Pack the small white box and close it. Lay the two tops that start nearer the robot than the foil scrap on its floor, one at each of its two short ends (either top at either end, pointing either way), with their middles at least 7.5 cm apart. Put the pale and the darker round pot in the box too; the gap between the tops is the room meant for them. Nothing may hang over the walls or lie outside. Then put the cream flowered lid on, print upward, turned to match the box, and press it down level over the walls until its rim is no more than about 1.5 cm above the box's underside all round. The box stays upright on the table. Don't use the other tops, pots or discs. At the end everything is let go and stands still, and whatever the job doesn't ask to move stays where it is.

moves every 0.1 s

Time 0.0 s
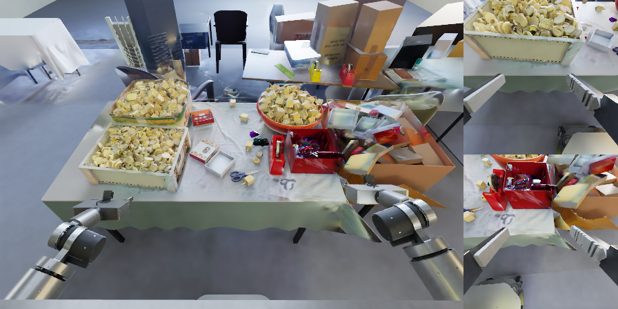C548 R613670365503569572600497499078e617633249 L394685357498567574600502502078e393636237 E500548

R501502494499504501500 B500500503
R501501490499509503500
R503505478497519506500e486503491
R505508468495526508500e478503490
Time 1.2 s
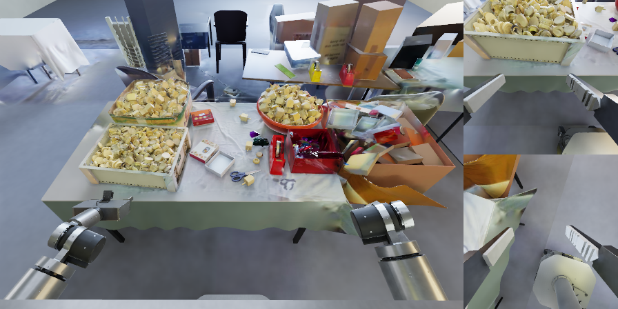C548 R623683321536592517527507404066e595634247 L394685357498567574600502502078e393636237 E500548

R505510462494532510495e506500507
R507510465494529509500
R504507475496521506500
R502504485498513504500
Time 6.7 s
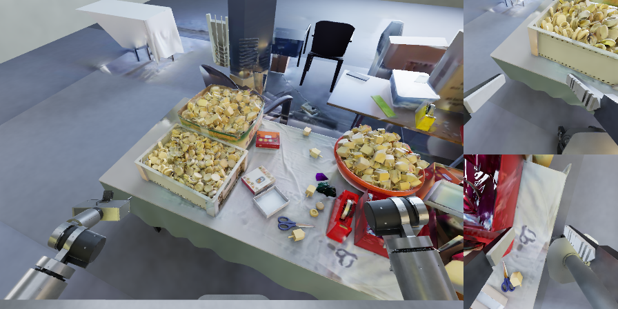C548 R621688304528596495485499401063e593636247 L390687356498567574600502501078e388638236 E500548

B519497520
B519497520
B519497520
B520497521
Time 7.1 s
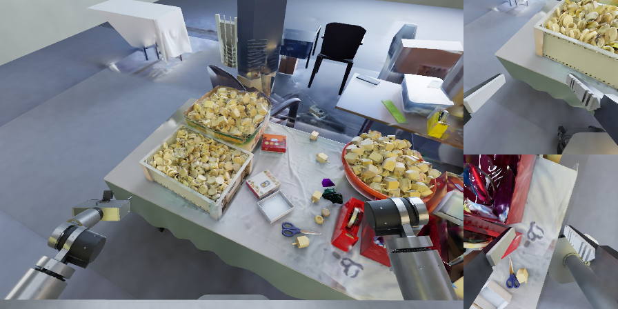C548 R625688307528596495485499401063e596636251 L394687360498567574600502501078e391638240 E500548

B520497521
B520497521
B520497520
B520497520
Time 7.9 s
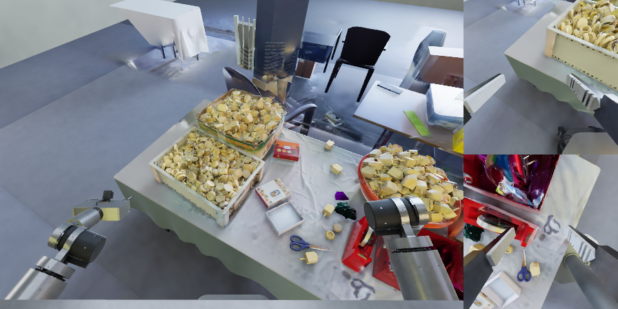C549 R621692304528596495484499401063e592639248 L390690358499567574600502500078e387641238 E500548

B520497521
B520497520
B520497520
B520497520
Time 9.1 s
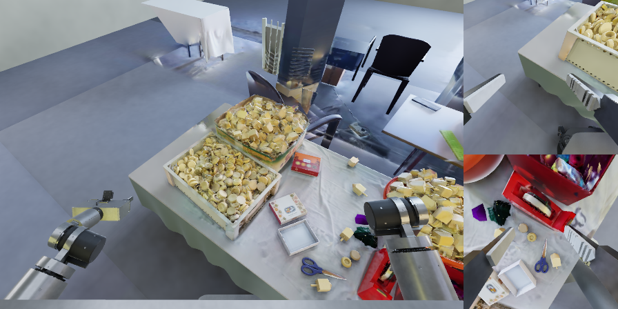C548 R624689307528596494483499401063e595636251 L394688364500567574600502499078e389638244 E500548

B520497520
B520497520
B520497520
B520497521
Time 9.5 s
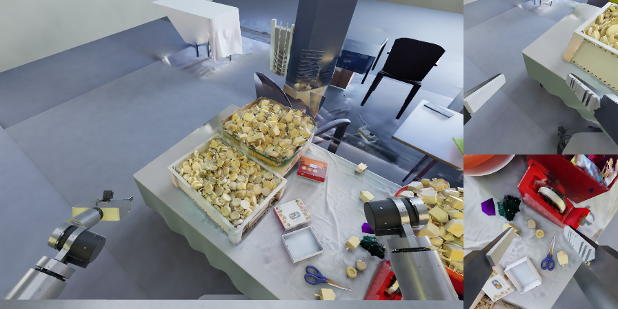C548 R624685310528596495486499401063e595633253 L392684360498567574600502502078e390635240 E500548

B515498515
B510499510
B506499506
hold
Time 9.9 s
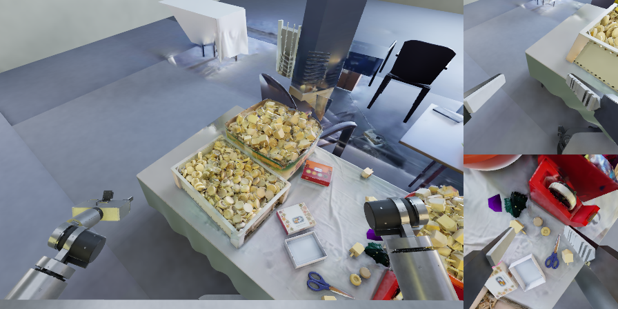C549 R623687305528596495484499401063e594635248 L393686360499567574600502499078e389637240 E500548

hold
hold
hold
R500507500e500507499 L500507500e500507500
R500514500e500514499 L500514500e500514500
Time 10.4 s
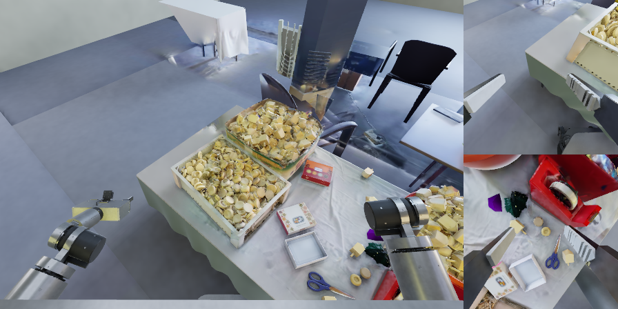C549 R623688305528596495484499401063e594636248 L393687360499567574600502499078e389637240 E500548

R500519500e500518499 L500518500e500518500
R500519500e500519499 L500518500e500518500
R500518500e500519499 L500518500e500518500
R500518500e500518499 L500519500e500518500
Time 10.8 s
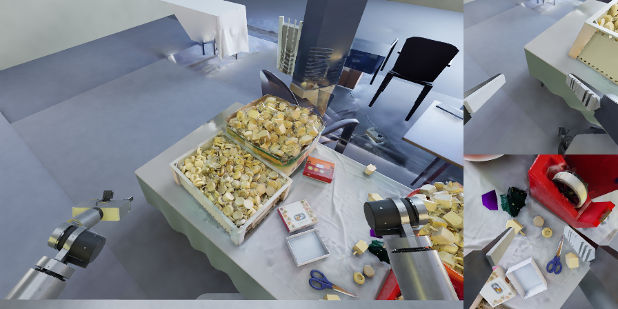C548 R621691304528596495485499401063e592638247 L390690357499567574600502500078e387640237 E500548

R500518500e500518499 L500518500e500518500
R500518500e500519499 L500518500e500518500
R500518500e500519499 L500518500e500519500
R500518500e500519499 L500518500e500518500
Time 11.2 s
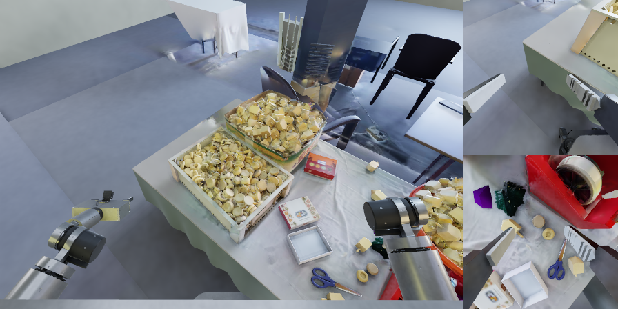C549 R622686302528596495484500401063e593634245 L391685356499567574600502500078e387636236 E500548

R500518500e500518499 L500518500e500518500
R500518500e499518499 L500518500e500518500
R500518500e499519499 L500519500e500518500
R500518500e500519499 L500519500e500519500
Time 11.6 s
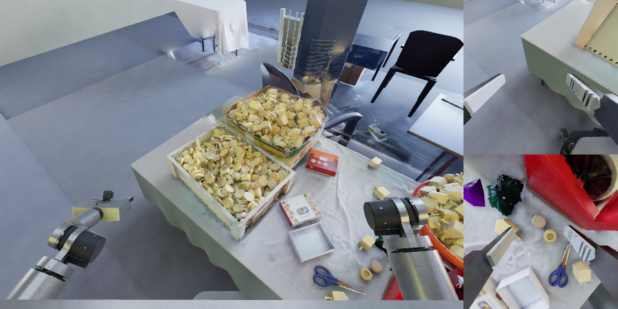C549 R625689306528596495484500401063e596636249 L395687360499567574600502500078e391638240 E500548

R500518500e500519499 L500518500e500518500
R500519500e500518499 L500518500e500518500
R500512500e500512499 L500512500e500512500
R500506500e500507499 L500506500e500506500
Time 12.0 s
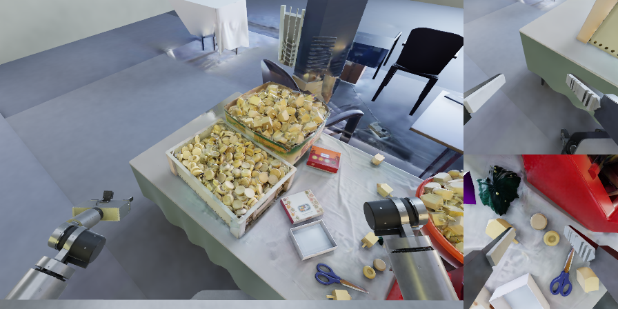C548 R622687306528596495484499401063e593634250 L392686360499567574600502500078e388636240 E500548

R500503500e500504499 L501503500e500504500
R500503500e500505499 L500503500e500505500
R500503500e499506500 L500503500e500506500
R500504500e499505499 L500504500e500505500
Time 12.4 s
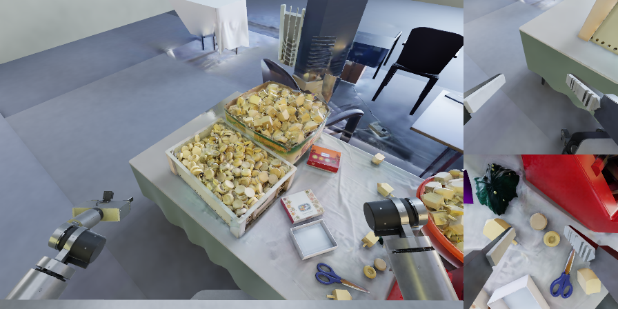C548 R624685310528596495484499401063e595632253 L394683365499567574600502499078e390633245 E500548

R500503500e500504499 L500503500e500504500
R500503500e500505499 L500503500e500505500
R500503500e500506500 L500503500e499506500
R500504500e500505499 L500504500e500505500
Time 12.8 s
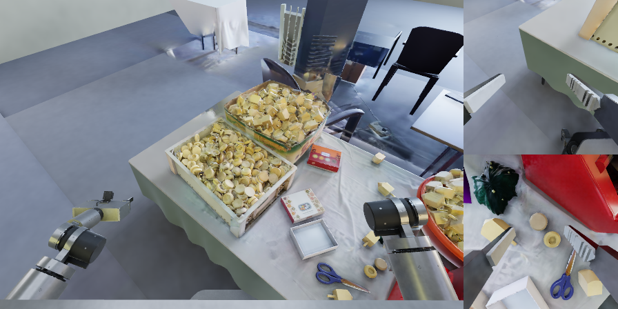C548 R624685310528596495484499401063e595632253 L394683365499567574600502499078e390633245 E500548

R500503500e500504499 L500503500e500504500
R500503500e499505499 L500503500e500505500
R500503500e499506499 L500503500e500506500
R500504500e500505499 L500504500e500504500
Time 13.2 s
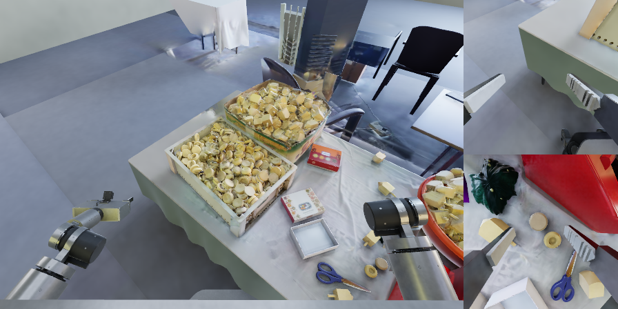C548 R624685310528596495484499401063e595632253 L394683365499567574600502499078e390633245 E500548

R500503500e500504499 L500503500e500503500
R500503500e500505499 L500503500e500504500
R500503500e500505499 L500503500e499505500
R500503500e499505499 L500503500e500505500
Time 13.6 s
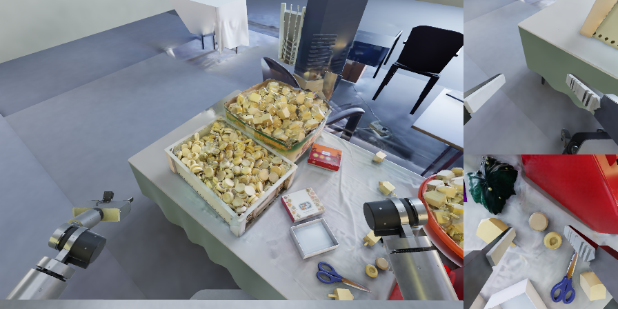C549 R625688305528596495484499401063e595635248 L394686360499567574600502499078e390636240 E500548

Re499503499 Le500503500
Re500503499 Le500503500
Re500503499 Le500503500
Re500503499 Le500503500
Re500503499 Le500503500
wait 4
R502510500
R504519500
R505525499
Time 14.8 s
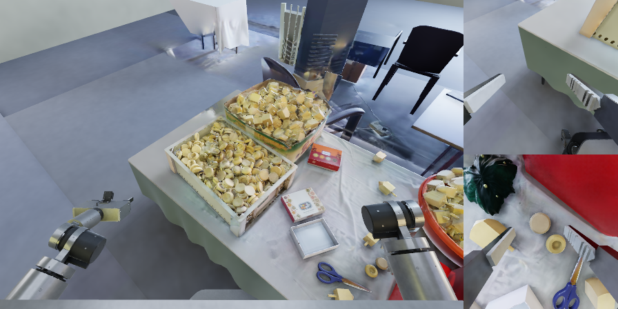C549 R626693305528596495484500401063e597635247 L394686360499567574600502499078e390636240 E500548

R506527499501499500500e516503491
R505523499e518502492
R504519499
R501511500500500500460
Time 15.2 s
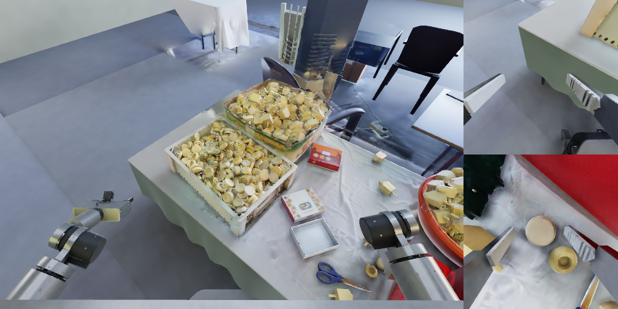C549 R627701305528596496485500401053e601635245 L394686360499567574600502499078e390636240 E500548

R500503500500500500460
R500501500500500500480
R500501500500500500486e507501500
R500501500500500500486e507500500
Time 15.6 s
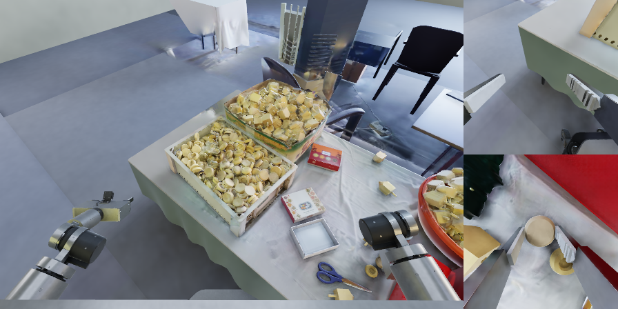C549 R627702305528596496485500401038e602635244 L394686360499567574600502499078e390636240 E500548

R501501499500500500486
hold
hold
R499493500
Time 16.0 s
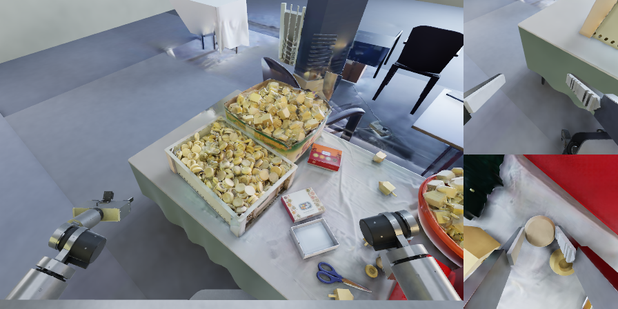C549 R627701305528596496485501401038e602635245 L394686360499567574600502499078e390636240 E500548

R498485500
R492472502500501500490
R486462503
R466474510500512500490e484495524
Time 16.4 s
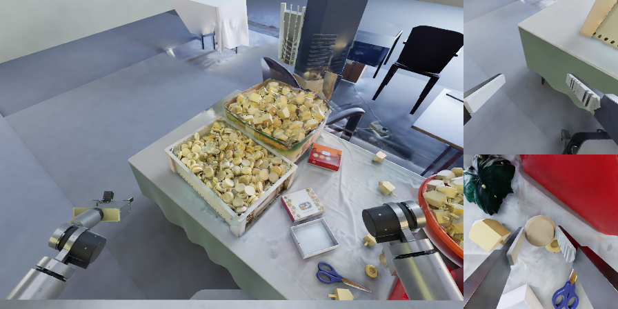C549 R623690305528596494479500402038e599634248 L394686360499567574600502499078e390636240 E500548

R448489515500523500490e472491532
R440495518500524501490
R438497518500525501490
R437498519500525500490
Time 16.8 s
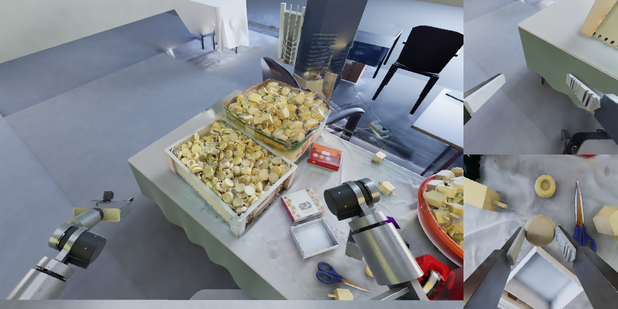C548 R596692315524596484444500417038e584633264 L392691362499567574600502500078e388641242 E500548

R437498519500524500490e484480535
R446500516500521501490
R456503513500517501490
R476509508500509500490
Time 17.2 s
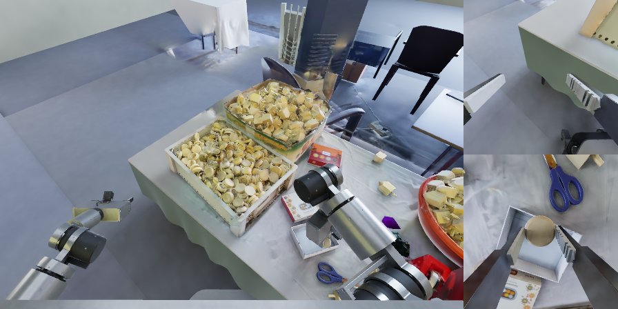C548 R575693321518596479423501437038e580626276 L392691361499567574600502500078e388641242 E500548

R493514503
R499510501e508500504
R500503500e509501503
R502501500
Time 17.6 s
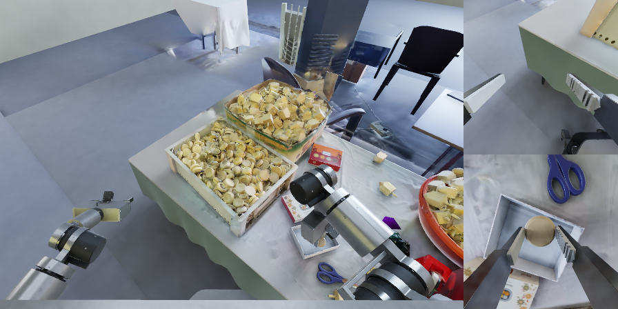C549 R576691320518596479422500437038e583620275 L394686360499567574600502499078e390636240 E500548

hold
hold
hold
R501508500
R502515500
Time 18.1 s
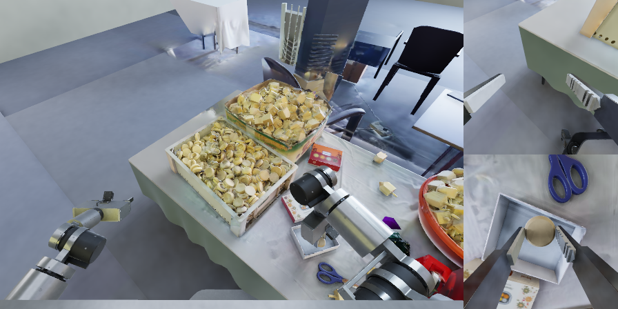C549 R576693320518596479422501437038e584620276 L394686360499567574600502499078e390636240 E500548

R502519500
R501521499
R500517500e509499504
R500512500e510499506
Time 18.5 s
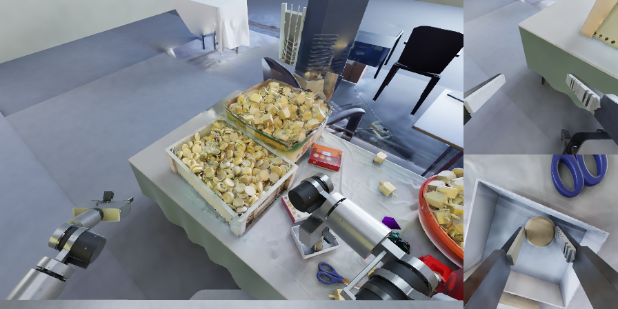C549 R576700319518596478422500437038e585620276 L394686360499567574600502499078e390636240 E500548

R502507500500500500514
R501502500500500500509
hold
hold
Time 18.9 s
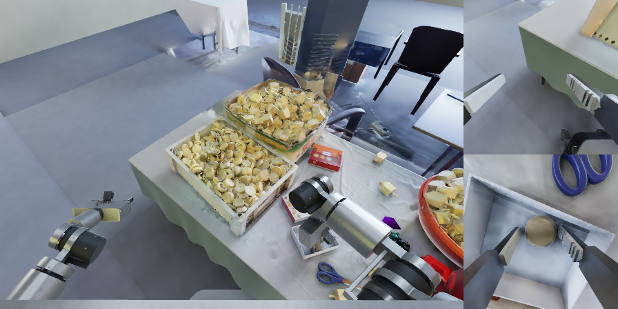C549 R576701320517596478422500437047e586620277 L394686360499567574600502499078e390636240 E500548

hold
hold
R500494500
R500488500
R502475499
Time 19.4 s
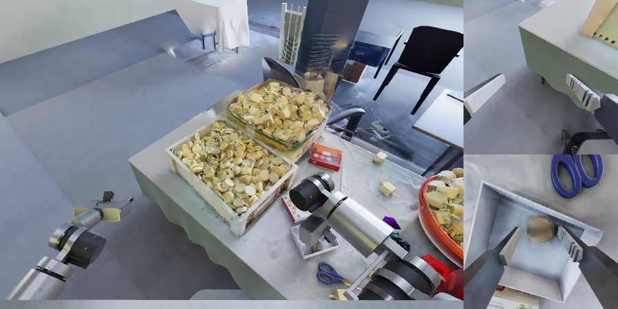C549 R576697320517596479422500437047e588621276 L394686360499567574600502499078e390636240 E500548

R504463498
R523475488503500503507e532516484
R541490479506499505507e551527467
R553499472507498505510
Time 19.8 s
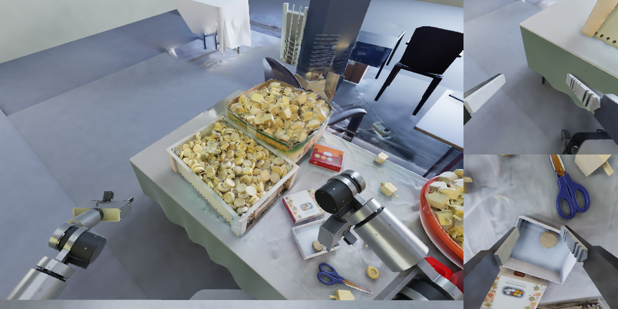C549 R587688314513598485423501436056e601627267 L394686360499567574600502499078e390636240 E500548

R554501472508499506508
R555502471507499506500
R555502471507499506500
R545504477506499505500
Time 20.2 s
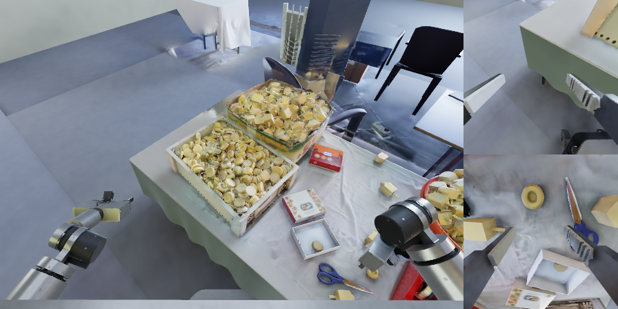C549 R610688303504600497424501435061e619633247 L395686360499567574600502499078e390636240 E500548

R536507481505500504500
R519511490503500503500
R506515496
R500509500
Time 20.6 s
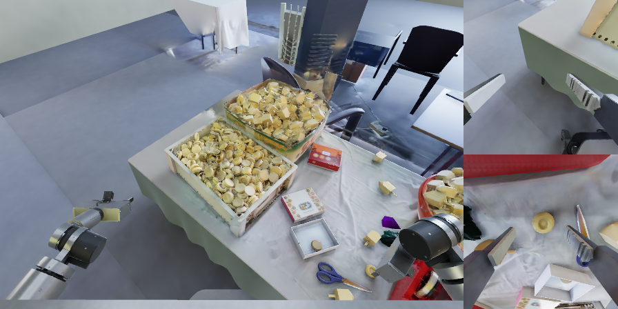C548 R615697302501600500424501435061e624637240 L392691362499567574600502500078e388641242 E500548

R500502500
hold
hold
R497507499
R495512498
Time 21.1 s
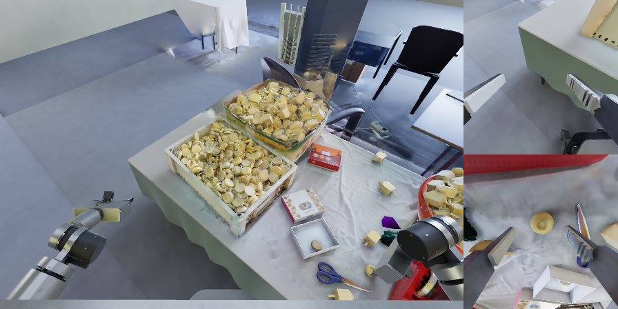C548 R614699302501600500425501434061e624637240 L392691362499567574600502500078e388641242 E500548

R496516498499500500500
R497519498
R498517499
R499515500
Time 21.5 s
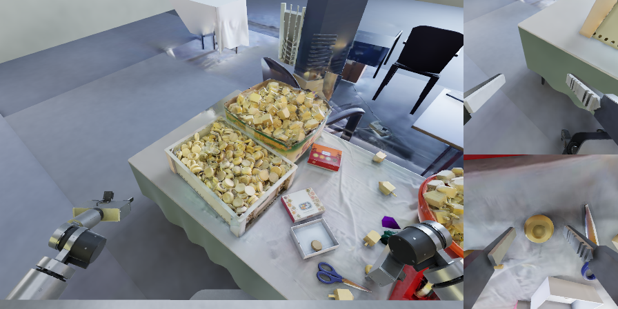C548 R613706301501600499424500435061e622637239 L392691362499567574600502500078e388641242 E500548

R500508500500500500462
R500503500500500500462
R500501500500500500481
R500500500500500500486
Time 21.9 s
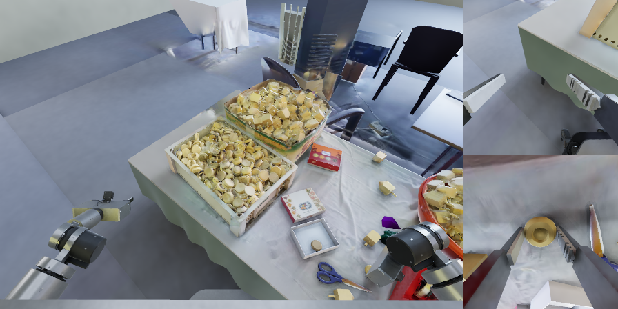C548 R613707301501600499424500435038e622637239 L392691362499567574600502500078e388641242 E500548

R500500500500500500486
R500501500500500500486
R500493500
R500484500
R495471503
R492461506
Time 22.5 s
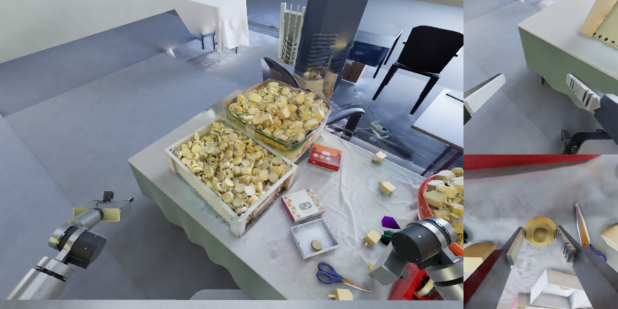C548 R612698301501600499424500435038e621637241 L392691362499567574600502500078e388641242 E500548

R474475521
R457491535500501500490
R449497541501502500490
R448498542
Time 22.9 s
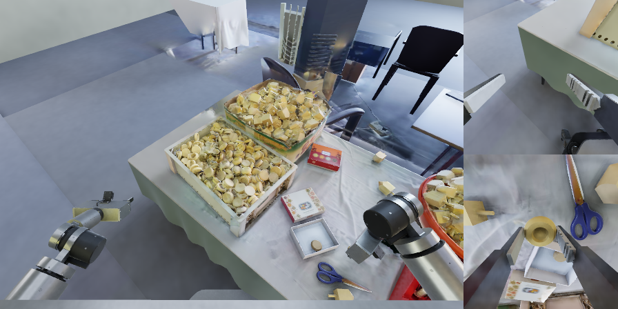C548 R595694315501600499423500436038e611636256 L392691362499567574600502500078e388641242 E500548

R447498542500501500490
R447498542500502500490
R453500537
R459502532501501500490
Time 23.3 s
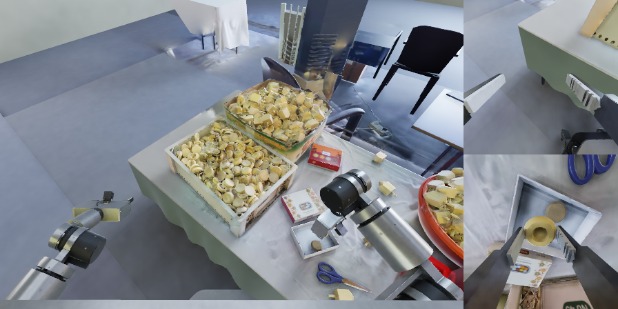C548 R575694331502600499421500439038e597631272 L392691362499567574600502500078e388641242 E500548

R477509518
R492514506
R499510500e507500502
R500503500e508500502
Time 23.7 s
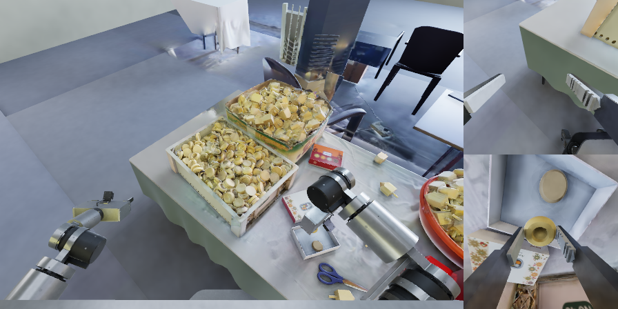C549 R572693332501600500421501439038e596624274 L394686360499567574600502499078e390636240 E500548

hold
hold
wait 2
R500507500
R501513501
